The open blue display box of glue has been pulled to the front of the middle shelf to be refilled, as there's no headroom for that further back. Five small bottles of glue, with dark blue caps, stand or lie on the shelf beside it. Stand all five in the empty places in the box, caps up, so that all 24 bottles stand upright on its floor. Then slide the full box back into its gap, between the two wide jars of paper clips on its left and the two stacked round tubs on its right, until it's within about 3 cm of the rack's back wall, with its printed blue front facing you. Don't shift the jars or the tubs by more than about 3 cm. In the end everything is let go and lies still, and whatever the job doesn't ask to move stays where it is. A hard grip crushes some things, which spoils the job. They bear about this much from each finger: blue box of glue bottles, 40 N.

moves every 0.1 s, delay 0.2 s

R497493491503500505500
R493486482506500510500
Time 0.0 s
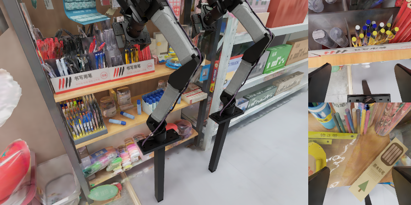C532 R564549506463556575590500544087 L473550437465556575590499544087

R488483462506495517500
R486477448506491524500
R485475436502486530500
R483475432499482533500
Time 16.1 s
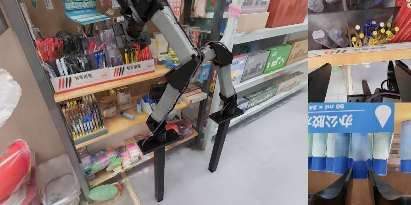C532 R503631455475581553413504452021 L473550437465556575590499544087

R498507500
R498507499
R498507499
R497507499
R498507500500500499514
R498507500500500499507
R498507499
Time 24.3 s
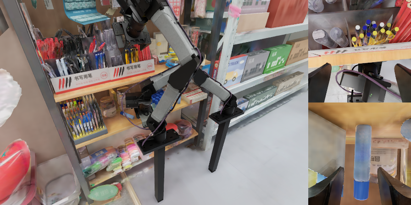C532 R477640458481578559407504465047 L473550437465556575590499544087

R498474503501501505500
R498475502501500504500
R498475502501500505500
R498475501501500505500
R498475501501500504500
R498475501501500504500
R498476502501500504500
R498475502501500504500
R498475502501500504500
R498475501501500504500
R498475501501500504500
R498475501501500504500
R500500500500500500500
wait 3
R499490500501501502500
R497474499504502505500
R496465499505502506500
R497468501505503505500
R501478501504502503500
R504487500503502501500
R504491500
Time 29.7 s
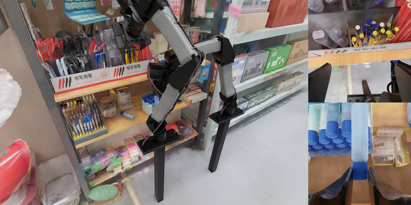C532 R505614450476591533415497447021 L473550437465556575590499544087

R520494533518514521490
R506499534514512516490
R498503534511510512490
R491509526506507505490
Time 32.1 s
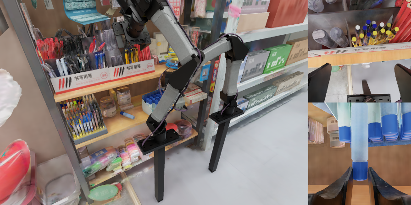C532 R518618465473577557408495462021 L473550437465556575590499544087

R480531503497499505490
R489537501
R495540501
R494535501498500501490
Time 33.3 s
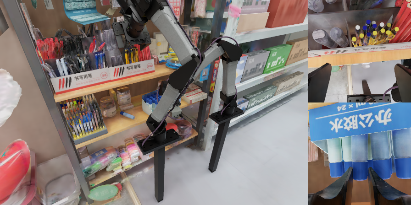C532 R514633465469578554409491460021 L473550437465556575590499544087

R498501501
R498501501
R498501502
R498501501
R499501501
R499501502
R498501502
R498501502
R499501501
R499501501
R499501502500501500514
R499501502500501501507
R498501501
R497501501
R498501501
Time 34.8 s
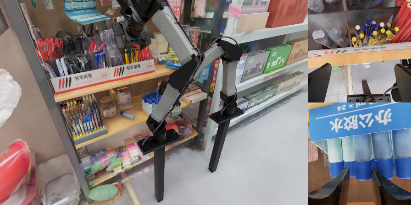C532 R514633465469578554409491460031 L473550437465556575590499544087

R498501501
R498501501
R501486499
R503471497501501503500
R504465495499502504500
R505463493498503505500
R505468487489509508500
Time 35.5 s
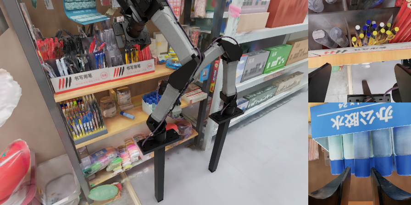C532 R514632465470578555408492461028 L473550437465556575590499544087

R505474482481514511500
R492478479468525524500
R480481478458535536500
R471494478456540538500
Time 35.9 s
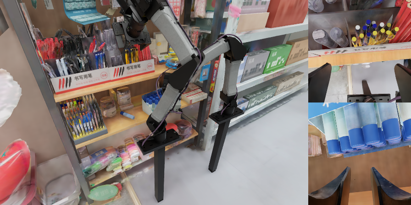C532 R514621462466579552407482467028 L473550437465556575590499544087

R465506477456542537500
R456508478458542538500
R450509477459542540500
R445507476463541542500
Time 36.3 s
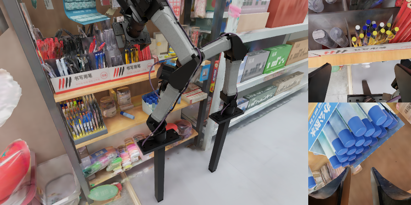C532 R508618456454582536417447516028 L473550437465556575590499544087

R441503475466540545500
R435505476467541548500
R432507479467542550500
R432512481466541551500
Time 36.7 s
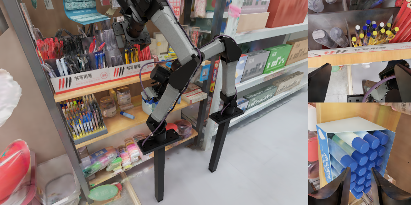C532 R497623451442574533453436561028 L473550437465556575590499544087

R432512484466541552500
R436511495464540552500
R438509503463539553500
R443507508464535550500
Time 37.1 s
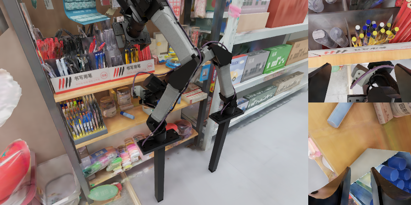C532 R482632447431559541506448585028 L473550437465556575590499544087

R445505510464531548500
R451506511472523538500
R456506511479516530500
R466505504488506519500
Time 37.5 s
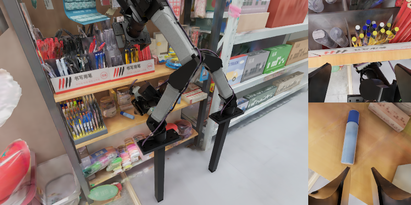C532 R471640447426547548545480587028 L473550437465556575590499544087

R474505499493499510500
R486499496497498506500
R492493495498498504500
R494493496499498504500
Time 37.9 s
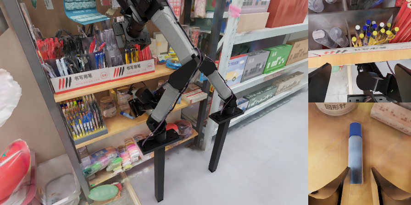C532 R464644450425543551556499583028 L473550437465556575590499544087

R494494496499498504500
R494494497498499504500
R494494498498499504500
R494494499498499504500
R494494499499499504500
R494494498498499504500
R494494498498499504500
R494494498498499504500
R494494498498499504500
R494494498499499504500
R494494498499499504500
R494494498499499504500
R483500501498497506520
R473505502498495508520
R472511503499495507513
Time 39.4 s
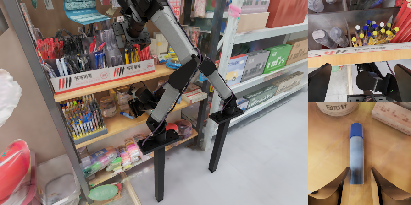C532 R463644449425542551556500583031 L473550437465556575590499544087

R476518508500496504500
R484518508500498501500
R487513506
R494504501501499500500
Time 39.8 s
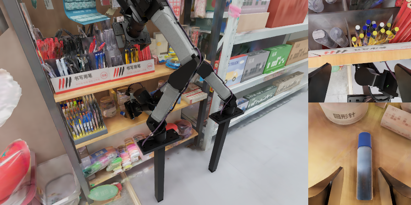C532 R458647450422539548554504584047 L473550437465556575590499544087

R500500497501500500500
R501500498
hold
hold
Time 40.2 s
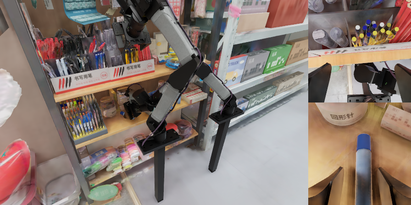C532 R457648451422540548554504584047 L473550437465556575590499544087

hold
R503509502503501499500
R505517503505502498500
R506518503505502498500
R506520501504502498500
R506522499504501497500
R506522499503500497500
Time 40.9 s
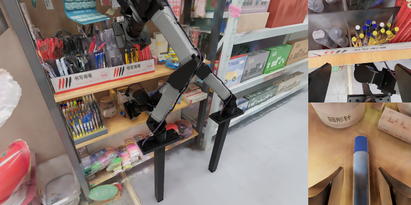C532 R457648452423538551556502583047 L473550437465556575590499544087

R504512498501500498500
R501503498499499499500
R501503498
R501503498
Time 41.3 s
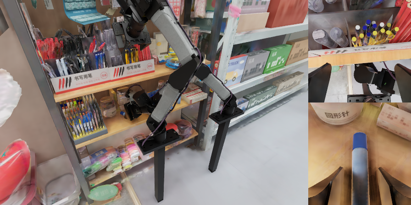C532 R457649452423538551556501583047 L473550437465556575590499544087

R501503498
R501504498
R501504498
R501504498
R501503498
R501503498
R501503498
R501503498
R501503498
R501503498
R501503498
R500503501500498500500
R499503503499497502500
R499503503499497502500
R498501501499497503500
R499501502500498502500
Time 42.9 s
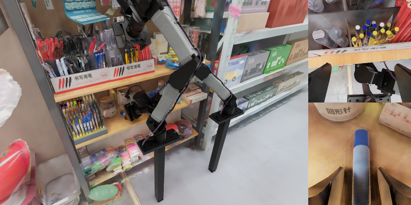C532 R458650451422539550555502584047 L473550437465556575590499544087

R500501503
R501501501
R501501499500500500500
hold
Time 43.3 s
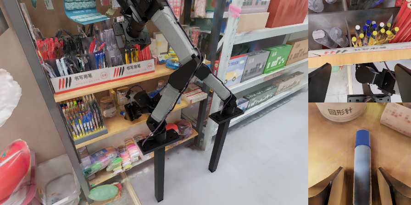C532 R458650451421537549554503584047 L473550437465556575590499544087

hold
R501502501
R501502501
R501502501
R501502501
hold
R501502500
R501502500
hold
R501502500
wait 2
R501502500500500499463 L500500500500500500461
R501502500500500499463 L500500500500500500461
R501502500500500499477 L500500500500500500477
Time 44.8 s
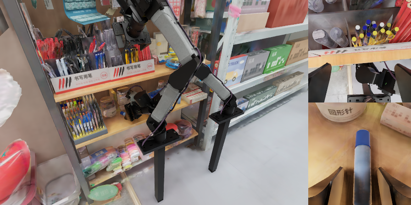C532 R458650451421537549554503584041 L473550437465556575590499544080

R501501501500500499490
R501501501500500499490
R501501501500500499490
hold
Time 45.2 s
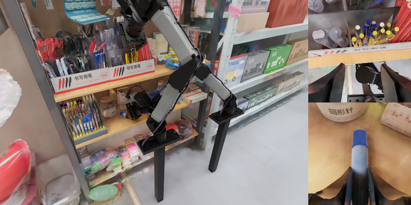C532 R458650451421537549553503584022 L473550437465556575590499544049

R506483498501500499490
R511466497502500498490
R526463496508496488490
R534460497513492481490
R550463489522480469490
R565472483528469458490
R578475481529464455490
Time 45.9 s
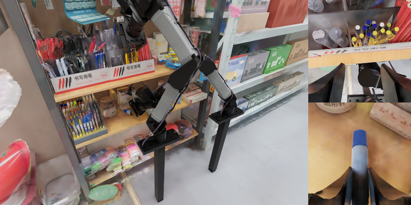C532 R466644451425545548549490587022 L473550437465556575590499544049

R582475483527463457490
R584468487520467465490
R583462489513471472490
R582457491508475479490 L511498498501504502500
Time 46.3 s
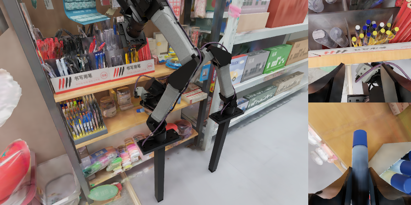C532 R485637445432562538514459590022 L473550437465556575590499544049

R581455491505476483490 L522496497503508504500
R580456491502477488490 L537509499501518503500
R580457491500477491490 L550523501499528502500
R579458492499477495490 L562539506497543501500
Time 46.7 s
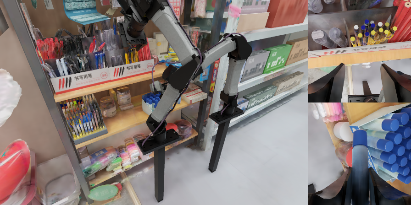C532 R513621440438574524477453585022 L475550437466555576591500541049

R576458492497477499490 L566548510496553501500
R569462493496478503490 L568548512501559504500
R561465494496479506490 L567544512506561507500
R546472496496483507490 L569538505513560505500
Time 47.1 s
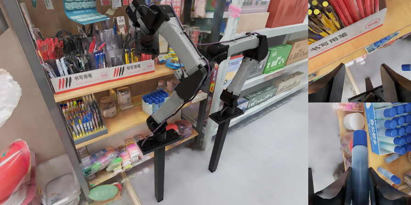C532 R537605437433574505458457580022 L493561438498557582600502501049

R533477497497486507490 L570533502518559503500
R518486498498491505490 L569533495519556497500
R508490498500494504490 L569532490520554494500
R499490500500499504490 L560529487516545491500
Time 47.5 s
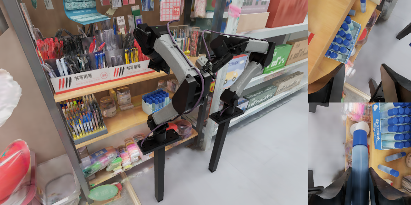C532 R552595436427567489450458576022 L515578438547554570582504442049

R494489502501502505490 L553526485512539491500
R493489502501503505490 L536517488506524492500
R494490501500502505490 L524511492501513494500
R494490502500502505490 L511505496499504497500
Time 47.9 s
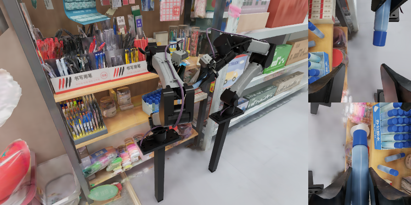C532 R553594436426566487449458575022 L532590433576545547549507413049

R494490502500502505490 L503505499497499500500
R494490502500502505490 L500504499496498501500
R494490502500502505490 L500504497496499500500
R494490502500502505490 L500503497497500500500
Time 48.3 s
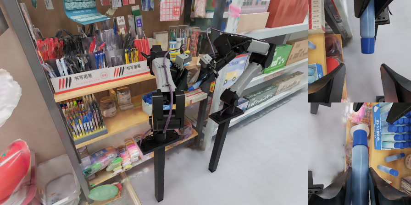C532 R553594436426566487449458575022 L538593431582542538539508408049

R494490502500502505490 L500503497
R494490502500502505490 L501503497
R494490501500502504490 L501503497497500499500
R494491500499501504490 L501503497497500499500
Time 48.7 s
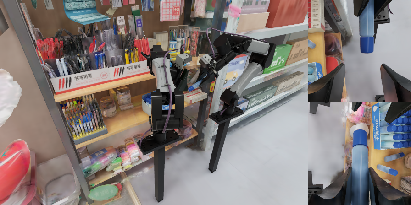C532 R553594437426566488450457575022 L537593431582543538539507408049

R495491499499501504490 L500503497
R495491498499500504490 L501503497
R495491498499500504490 L501503497
R495491498499500504490 L501503496497500499500
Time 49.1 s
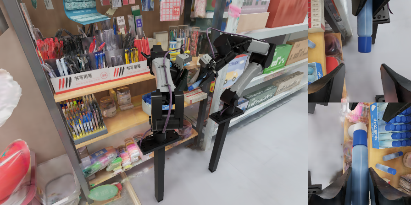C532 R553594437425566489451456575022 L537593431582543538539507408049

R495491497499500504490 L501503497
R495491497498500504490 L501503497
R495491497498500503490 L501503497
R495491498498500503490 L500503497
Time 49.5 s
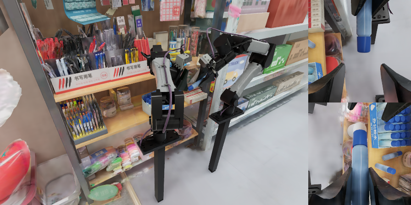C532 R553594437425566490451456575022 L537593431582543538539507408049

R495491497498500503490 L501503497
R495491497498500503490 L503504501498499498500
R495491496498499503490 L505506506499498497500
R495491497498500503490 L509508511500496495500
R495491497498500503490 L511508513501495494500
R495491497498500503490 L512504514501495495500
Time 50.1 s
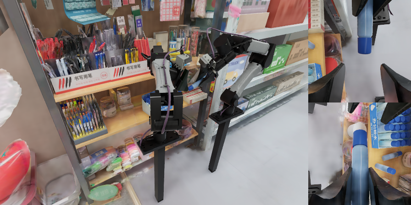C532 R553594437425566490451456575022 L538594432582542538539507408049

R495491497498500503490 L512501516502494496500
R495491497498500503490 L511498514502495497500
R495491497498500503490 L509498511502496498500
R495491497498500503490 L506497508502497499500
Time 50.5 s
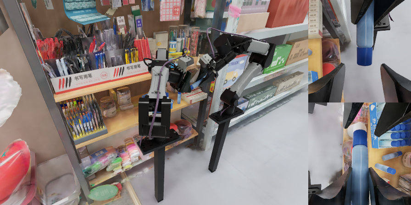C532 R553594437425566490451456575022 L543597434584538539540506408049

R495491497498500503490 L504499505501499499500
R495492497498499503490 L502501502500500499500
R496493497499500503490 L501501499499501499500
R498496497 L501502498
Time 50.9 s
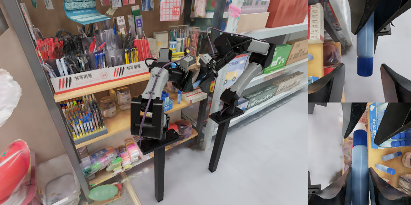C532 R553593437425565489451456575022 L545596435584537539540507408049

R498497498 L501502498
R498497499 L502502498
R498497499 L502502498
R499497500 L502502498
R499497500 L501502498
R499497500 L501502498
R499497500 L501502498
R499497500 L501502498
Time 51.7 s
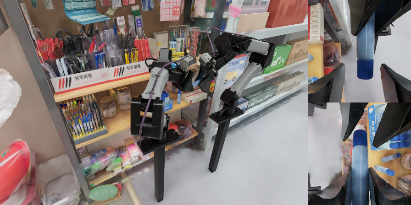C532 R552592437424564489452455575022 L545596435585536539539507408049

R499497500 L501502499
R499497500 L500502499
R499498500 L500502499
L500502499
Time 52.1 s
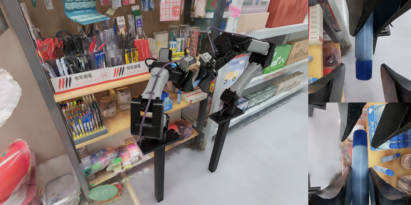C532 R552592437424564489452455575022 L545595435585536539539507408049

L500502499
L500503499
L499498496
L497494493499501500500
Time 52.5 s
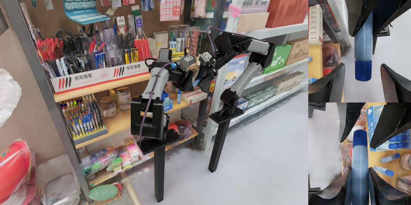C532 R552591437423563489452455576022 L545595435585536538539507408049

L496493492
L496491493
L498489494
L498490495501501501500
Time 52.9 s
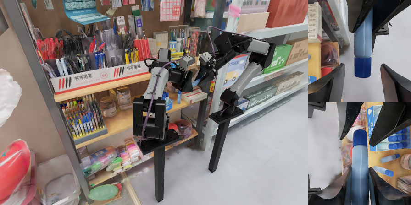C532 R552591437423563489452455576022 L544596434585536538539505408049

L499494498
L500497501501499501500
L500498502
L500498502
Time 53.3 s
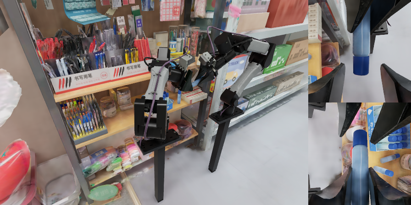C532 R552591437423563489452455576022 L544594433585536538539505408049

L499498503
L499498503
L499498503
L499498502
L499498503
L499498502
L499498502
L499498502
L499498502
L499498502
L499498502
L499498502501499501463
L500497501501499500463
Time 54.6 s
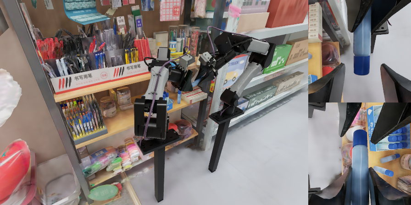C532 R552591437423563489452455576022 L544594434585537538539506408049

L500497501501500500477
L500497501501500500491
L500497501501500500491
L500497501501500500491
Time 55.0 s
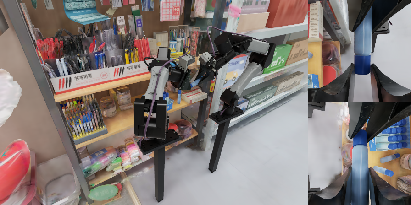C532 R552591437423563489453455576022 L544595434584537539540506408021

L500497501
L500497501
L500497501
L500497501
L500497501
L500497501
L500497501
L500497501
L500498501
L500498500
L500498500
L501498500
L501498500
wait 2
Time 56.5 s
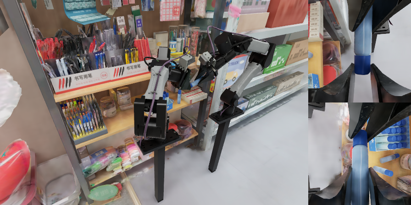C532 R552591437423563489453455576022 L544594434584537539540506408021

hold
hold
R500501499500499500527
R500501499500499500527
R501501499500499500520
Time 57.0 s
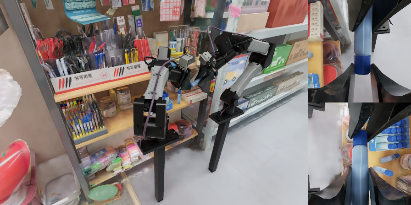C532 R552591437423563489453455576025 L544594434584538539540506409021

R501502500
R502502500
R502502500
R502503500
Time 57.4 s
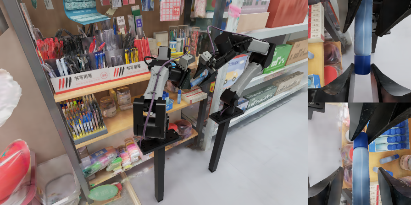C532 R551591437422562489453455576048 L544594434584537540540507409021

R511493505502503498500 L487510505505497512490
R519484509503507496500 L474520510509493524490
R520475505501507498500 L458526515516492540490
R516476502499507499500 L446530517519493552490
R505485498495506500500 L438529517520498561490
R494488494490505502500 L433527516519502566490
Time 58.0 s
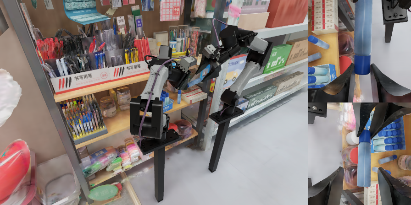C532 R554583435420559487455456578048 L539596437574548548541526412021

R496499498496503500500 L434525514515506568490
R500505500501500498500 L437523511511509568490
R502506500502499498500 L439525508505512568490
R503506501502499498500 L440527505501514569490
